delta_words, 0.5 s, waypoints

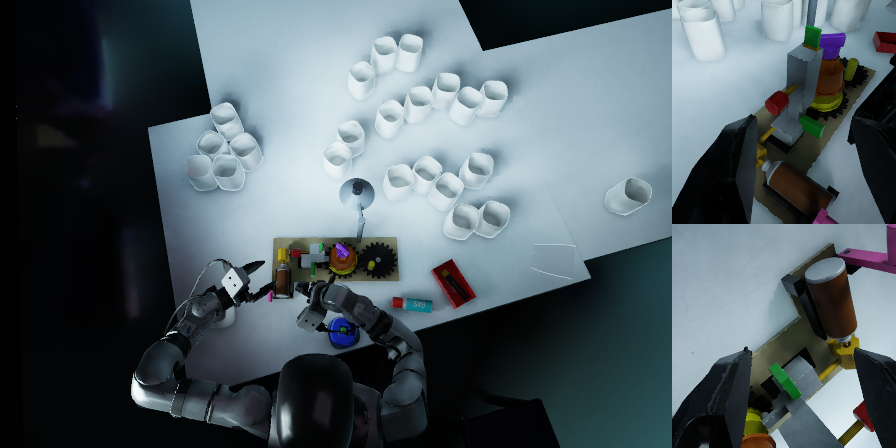R -77 1059 186, -46 86 23, -77 -52 38, 55. L -168 982 219, 76 30 57, 61 -2 -80, 52. Camera 1150, 0 94 33, 100 0 0

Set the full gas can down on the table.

R right 114 down 16 away 12 tipnear 13 cw 31 tipright 7 open 1 L right 5 up 5 away 6 tipaway 3 cw 1 tipright 1 close 1
